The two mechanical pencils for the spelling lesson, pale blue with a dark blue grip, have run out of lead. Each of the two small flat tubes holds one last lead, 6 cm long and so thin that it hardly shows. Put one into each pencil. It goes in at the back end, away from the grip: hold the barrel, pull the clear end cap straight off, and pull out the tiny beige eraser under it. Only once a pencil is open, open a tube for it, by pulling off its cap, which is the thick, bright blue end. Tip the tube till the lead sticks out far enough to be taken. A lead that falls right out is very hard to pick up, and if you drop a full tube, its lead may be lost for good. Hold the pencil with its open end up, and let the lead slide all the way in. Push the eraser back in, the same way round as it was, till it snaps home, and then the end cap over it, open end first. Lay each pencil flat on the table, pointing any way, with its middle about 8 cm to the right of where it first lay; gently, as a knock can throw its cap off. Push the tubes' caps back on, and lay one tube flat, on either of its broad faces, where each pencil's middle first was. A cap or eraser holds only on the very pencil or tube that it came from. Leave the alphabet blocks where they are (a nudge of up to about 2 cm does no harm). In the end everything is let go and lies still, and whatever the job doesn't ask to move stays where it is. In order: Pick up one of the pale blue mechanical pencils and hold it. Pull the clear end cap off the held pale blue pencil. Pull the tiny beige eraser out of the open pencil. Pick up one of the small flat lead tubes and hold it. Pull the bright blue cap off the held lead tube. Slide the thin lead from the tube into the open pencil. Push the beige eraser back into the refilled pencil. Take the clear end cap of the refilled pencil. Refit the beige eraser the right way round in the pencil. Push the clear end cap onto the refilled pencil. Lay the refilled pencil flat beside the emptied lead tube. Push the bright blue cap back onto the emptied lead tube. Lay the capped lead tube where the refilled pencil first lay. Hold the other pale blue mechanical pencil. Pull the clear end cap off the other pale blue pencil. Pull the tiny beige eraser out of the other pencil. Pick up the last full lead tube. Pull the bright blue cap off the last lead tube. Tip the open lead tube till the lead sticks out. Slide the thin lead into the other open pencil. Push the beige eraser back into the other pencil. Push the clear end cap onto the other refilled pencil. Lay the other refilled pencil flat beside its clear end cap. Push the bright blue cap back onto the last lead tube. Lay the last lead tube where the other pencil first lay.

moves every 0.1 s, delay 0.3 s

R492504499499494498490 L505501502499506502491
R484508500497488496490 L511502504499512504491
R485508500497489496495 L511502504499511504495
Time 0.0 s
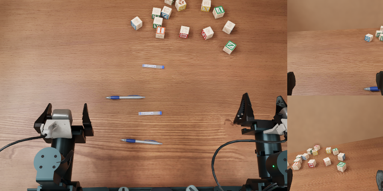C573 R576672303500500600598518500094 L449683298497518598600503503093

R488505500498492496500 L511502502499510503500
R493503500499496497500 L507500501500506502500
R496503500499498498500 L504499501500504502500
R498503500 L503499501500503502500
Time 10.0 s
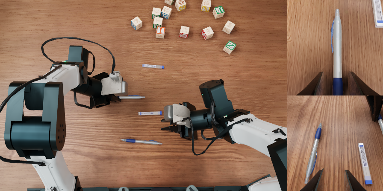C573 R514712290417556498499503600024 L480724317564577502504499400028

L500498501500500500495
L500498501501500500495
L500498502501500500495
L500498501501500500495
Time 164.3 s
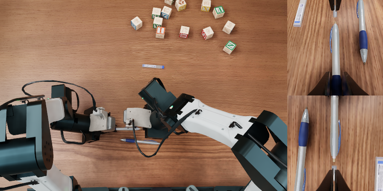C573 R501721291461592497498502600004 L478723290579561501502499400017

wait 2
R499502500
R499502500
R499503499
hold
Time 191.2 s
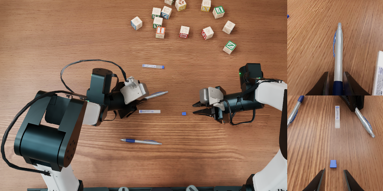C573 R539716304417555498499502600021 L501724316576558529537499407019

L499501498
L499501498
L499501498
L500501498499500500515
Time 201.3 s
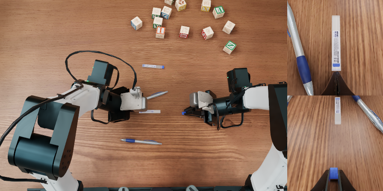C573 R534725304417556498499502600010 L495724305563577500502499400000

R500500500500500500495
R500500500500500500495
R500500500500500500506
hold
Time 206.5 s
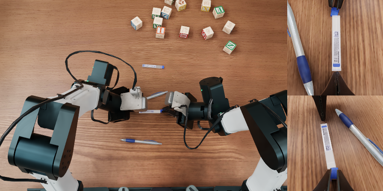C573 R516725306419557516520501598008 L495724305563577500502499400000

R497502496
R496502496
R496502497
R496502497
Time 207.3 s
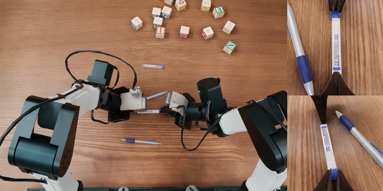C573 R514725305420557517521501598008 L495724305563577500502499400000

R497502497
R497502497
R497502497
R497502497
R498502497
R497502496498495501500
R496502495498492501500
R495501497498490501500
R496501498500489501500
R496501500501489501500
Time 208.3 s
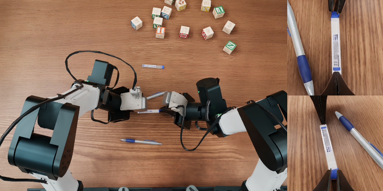C573 R514725306419557516520501598008 L495724305563578500502499400000

R496500501502490501500
R497500502502493501500
R498501501502495501500
R499501500501496501500 L501500498
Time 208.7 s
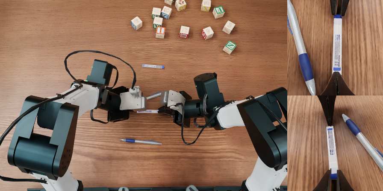C573 R512725305418557507511504599008 L494724305563578501502499400000

L501500498
L501500498
L501500498
L501500498
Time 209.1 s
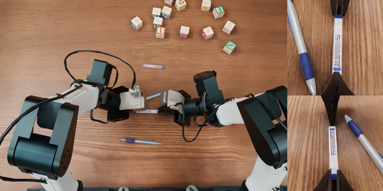C573 R512725305418557505508503600008 L494724305563578501503499400000

L501500498
R499501500500498501516 L501499498499501499521
R499501500500498501516 L500497498499501499521
R499500501500499501511 L499496498499501499516
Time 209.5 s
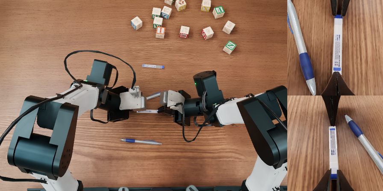C573 R512725305418557505507502600008 L494724305563578501503499400000

R500500504 L499494500500500499505
R501500503 L502494502501501499506
R502500503 L506494502
R504497501500500499500 L511495503502502499500
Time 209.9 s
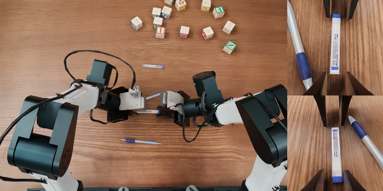C573 R512725304417556503505503600025 L494724305563578499503497400024

R506493499 L514496502502503500500
R517485497500498500500 L513499501501503500500
R529477495500497500500 L508502502
R527474500504497502500 L503504502
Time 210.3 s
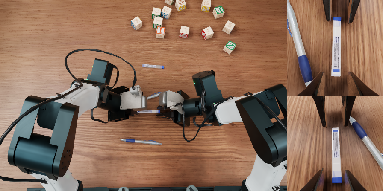C573 R511725304417556502505504600025 L495723305563577499502497400028

R526469507510496505500 L502504501
R524466509511495507500 L502503501
R524466510512495507500 L502502501
R519468510513494507500 L502503500
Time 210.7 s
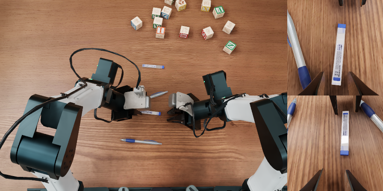C573 R521723300421561495505514599025 L497723305564577498500498400028

R514472510513495507500 L502503500
R511475511513496506500 L501502500
R509477512512498505500
R508479512510499505500
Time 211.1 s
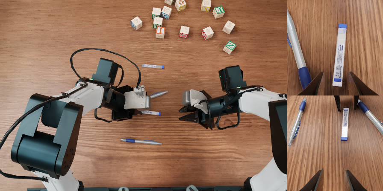C573 R529718300420559493502514599025 L498724305564577498500498400028

R507480511509499505500
R507481510508500505500
R507482510508500504500
R507482510507500504500
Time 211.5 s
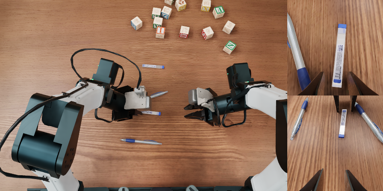C573 R532715301419559494499510599025 L498724305564577498500498400028

R505483510507500504500
R503485509507500504500
R501487507506501504500
R500487506505501504500
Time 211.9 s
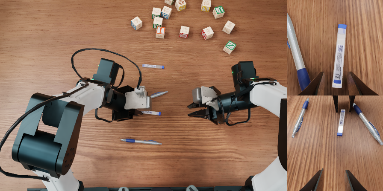C573 R535713302419558494498508600025 L498724305564577498499498400028

R500487506505501504500
R500488506505501504500
R500489505504501503500
R499492503503501502500
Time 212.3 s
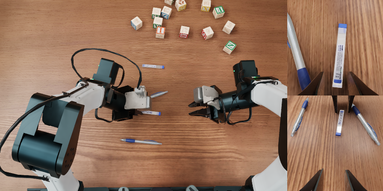C573 R536713303419558495498506600025 L498724305563577498499498400028

R500496502
R500498501
hold
hold
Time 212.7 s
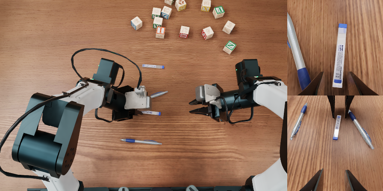C573 R535710304417556497498503600025 L498724305563577498499498400028

L500500500500500500495
L500500500500500500495
L500500500500500500495
L500500500500500500495
L500500500500500500495
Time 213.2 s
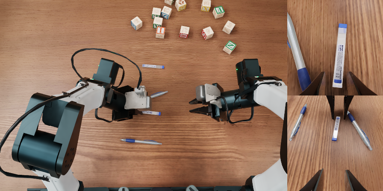C573 R535710304417555497499502600025 L498724305563577498499498400025

L500500499500500500495
L500500500500500500495
L500500499500500500495
L500500499500500500495
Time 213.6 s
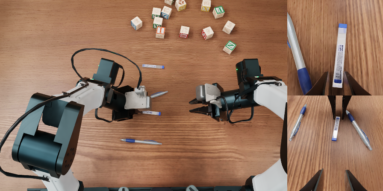C573 R535710304417555498499503600025 L498724305563577498499498400018

L500500499500500500495
L500500499500500500495
L500500499500500500495
L500500499500500500495
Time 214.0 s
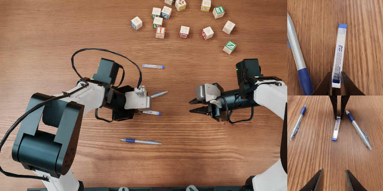C573 R535710304417555498499503600025 L498724306563577498499498400012

L499501499500500500495
L499501499500500500495
L499501499500500500508
hold
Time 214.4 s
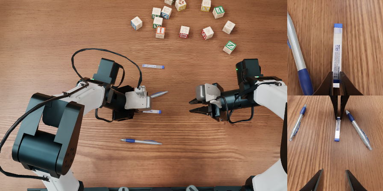C573 R535710304417555498499503600025 L498724306563577499499499400010

hold
hold
L499501498
hold
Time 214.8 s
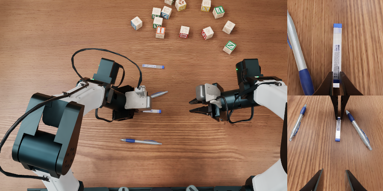C573 R535710304417555498499503600025 L498724306564577499499499400010

L499501498
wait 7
L499497499499499500500
L498493499
L491486503499493501500
L484478509501488500500
L469477521502481499500
L457481529503475499500
L455493527501476500500
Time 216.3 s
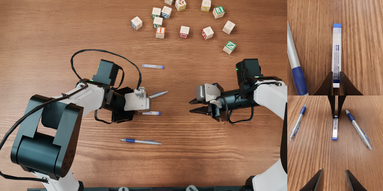C573 R536710304417556498499503600025 L497723304563578498501497400010

L460501525501480501500
L474506519501487500500
L484510512501492500500
L493513505499496500500
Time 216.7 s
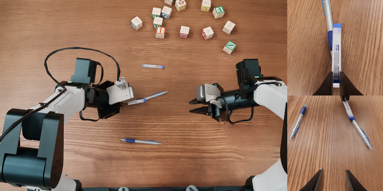C573 R536710304417556498499503600025 L486719310562577513523499403010

L496512502498497500500
L497508503
L497505503
L498503504
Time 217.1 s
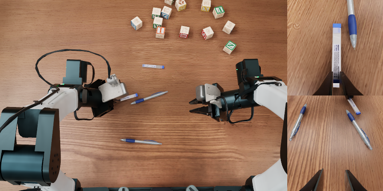C573 R536710304417556498499503600025 L479722314559578521533500406010

L498502504
L498501505
L498501504
L498501504
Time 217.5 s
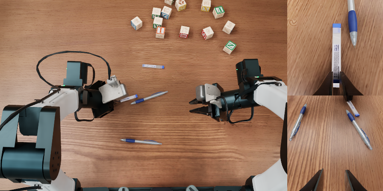C573 R536710304417556498499503600025 L479724313559578521533500406010

L498500505
L498500504
L498500504
L498500504
L499499504
L499500503
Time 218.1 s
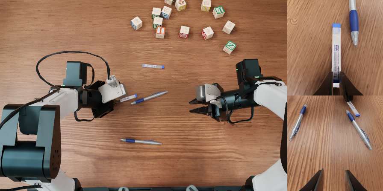C573 R536710304417556498499503600025 L479724314560577521534499406010

L499500502
L499500502
L499500502
hold
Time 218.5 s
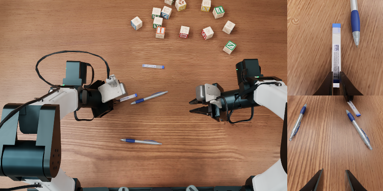C573 R536710304417556498499503600025 L479724314560577521534499406010

hold
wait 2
R498502495 L500500500500500500514
R496504489 L500500500500500500514
R493507476 L500499500499500500514
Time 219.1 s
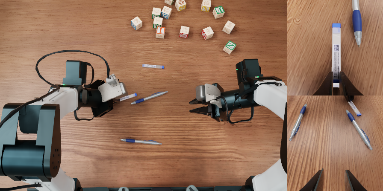C573 R536710304417556498499503600025 L479724314559578521535499406010

R489509467499501500500 L501499499499501499507
R489508469
R489508467495501500500 L502498498
R489510465496501500500 L502498497
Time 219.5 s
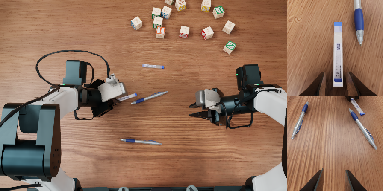C573 R535711300417555500499499600025 L478724315558578522535500406027

R490509466495501500500 L502498498
R492508471494501499500 L502493497
R494507476494500499500 L502488497
R496505483495500499500 L503479496
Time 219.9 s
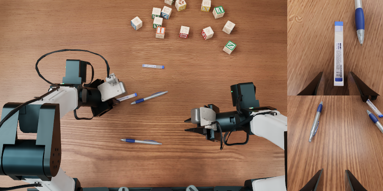C573 R532714289416555501499497600025 L478724315558578521535499406029

R498503491496500499500 L504470497503503499500
R498502497 L509468489505508499500
R498502498 L515472479507512499500
R498502498 L515480482507511498500
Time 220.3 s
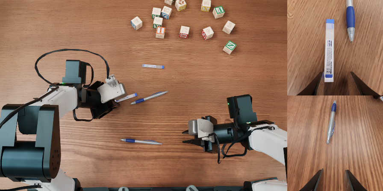C573 R530716282417555499500501600025 L478723311559579516535493406029

R498502498 L518490471505514498500
R499501498 L520498460502516498500
R499501499 L522500452502518498500
L518498464503514498500
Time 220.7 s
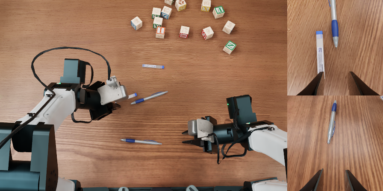C573 R530716281417556499500502600025 L480715308560579516528498404029

L516498467502513498500
L515498467501512498500
L515499466501512498500
L514499470502511498500
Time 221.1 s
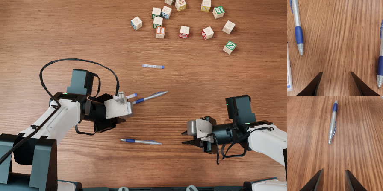C573 R530716281417556498499502600025 L484716298562578508515497401029

L512499475501509498500
L510499479501507498500
L508499481501506498500
L508499481501506498500
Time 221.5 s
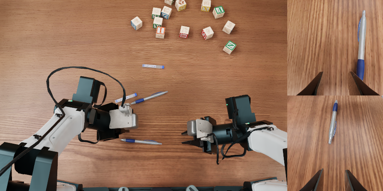C573 R530716281417556498499503600025 L488716290562578502505498400029

L508498483501506498500
L508498483500506498500
L507499483500506498500
L506499483500505498500
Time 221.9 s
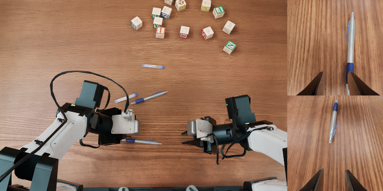C573 R530716281417556498499503600025 L490716285562578499500498400029

L505499485500504498500
L505499488500503498500
L504499489500503498500
L504499490500503498500
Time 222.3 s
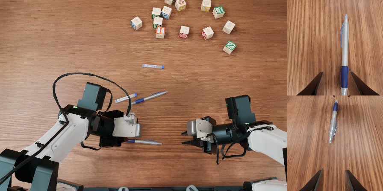C573 R530716281417556498499503600025 L491716283562578497497498400029

L504499490500503498500
L504499490500503498500
L503499493
L502499496
L501499498
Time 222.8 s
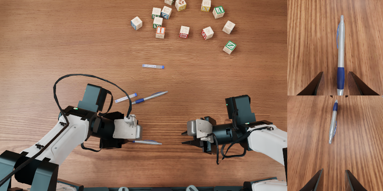C573 R530716281417556498499503600025 L491716282563578496496498400029

hold
hold
hold
hold
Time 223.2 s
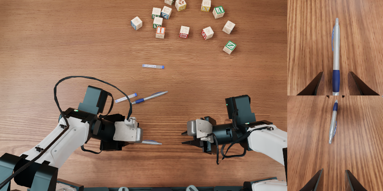C573 R530716281417556498499503600025 L492716281564577495494498400029

L501504501
L502507502501500500500
L503511502
L503513500
L502514498
L501513499
L500511500497499501500
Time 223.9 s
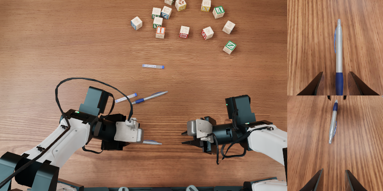C573 R530716281417556498499503600025 L493717281564576497493502400029

L500511499497499502500
L501511499497499501500
L501510499497499501500
L499508498497498502500
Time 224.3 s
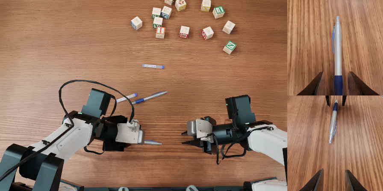C573 R530716281417556498499503600025 L493720281564577496492501400029

L499505499498498501500
L499504501
L499504502
L499503502
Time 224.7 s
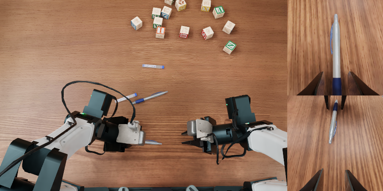C573 R530716281417556498499503600025 L494722280564577494491500400029

L499503501
L499503501
L499502501
hold
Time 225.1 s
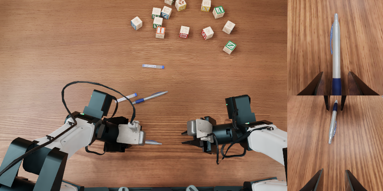C573 R530716281417556498499503600025 L494722280564577494492499400029

L499502501
L499503501
L499504500
L499504499
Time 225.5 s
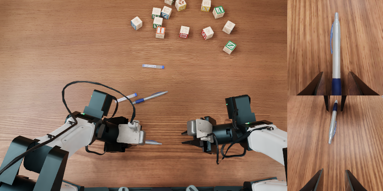C573 R530716281417556498499503600025 L494723280564577494493499400029

L499504499
L499504499
L499504500
L500500500
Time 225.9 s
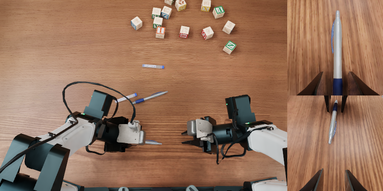C573 R530716281417556498499503600025 L494724280564577495493499400029

L500500500500500500500
hold
hold
L500499500
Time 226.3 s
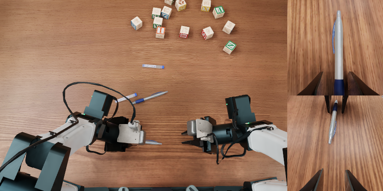C573 R530716281417556498499503600025 L494724281564577495493500400029

L500498500
L500498500500500500495
L500498500500500500495
L500498500500500500495
L500498500500500500495
L500498500500500500495
L500498501500500500495
L500498501501500500495
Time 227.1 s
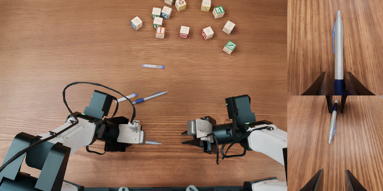C573 R530716281417556498499503600025 L494724281564577495493499400023

L500498502501500500495
L500498502501500500495
L501498502501500500495
L501498502501500500495
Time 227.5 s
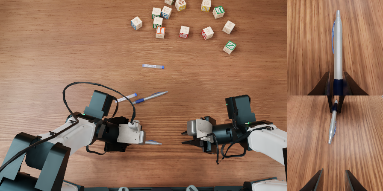C573 R530716281417556498499503600025 L494724281564577495493499400016

L501499502501500500495
L501499502501500499495
L501499501501500499495
L501499501501500499495
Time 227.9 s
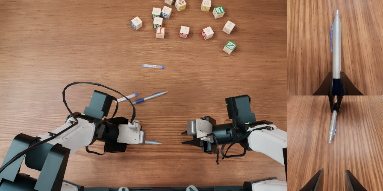C573 R530716281417556498499503600025 L494724280564577495493499400011

L501499501501500499508
hold
hold
hold
